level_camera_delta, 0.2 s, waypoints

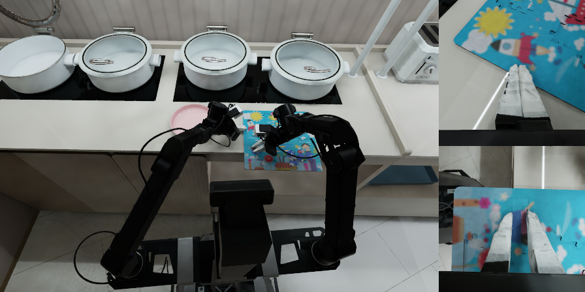R 145 783 497, -68 74 3, 3 -2 100, 19. L 109 794 611, 76 50 41, 47 1 -88, 0. Camera 809, 0 84 55, 100 0 0

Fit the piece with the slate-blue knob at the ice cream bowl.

R493503497498500500481 L499505501499500501500
